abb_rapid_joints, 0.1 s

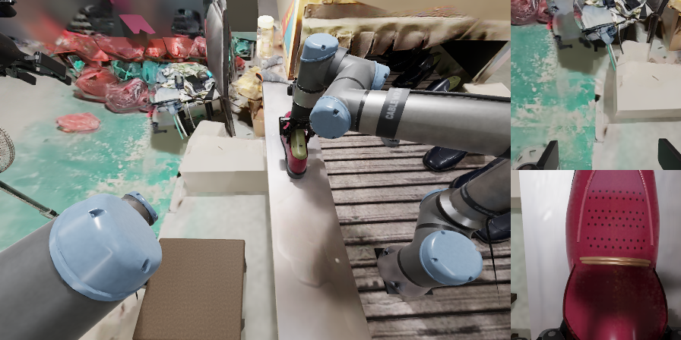R joints -32 -91 -105 -74 90 55, 372 -135 486, 0 0 -100, 4 -100 0, 67. L joints -44 -52 -110 -86 71 41, 368 537 702, 48 3 -88, 2 -100 -2, 88. Camera -117 2 1024, 56 1 -83, 2 -100 0
T_ROB_R: MoveAbsJ [-32.0,-91.3,-105.0,-73.8,90.1,55.4], vmax, fine, tool0;
T_ROB_R: g_MoveTo 67.2;
T_ROB_L: MoveAbsJ [-43.9,-52.4,-109.5,-86.1,71.1,41.0], vmax, fine, tool0;
T_ROB_L: g_MoveTo 87.6;

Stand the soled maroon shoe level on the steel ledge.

T_ROB_R: MoveAbsJ [-32.0,-91.4,-105.5,-73.2,90.1,55.4], vmax, fine, tool0;
T_ROB_R: g_MoveTo 26.8;
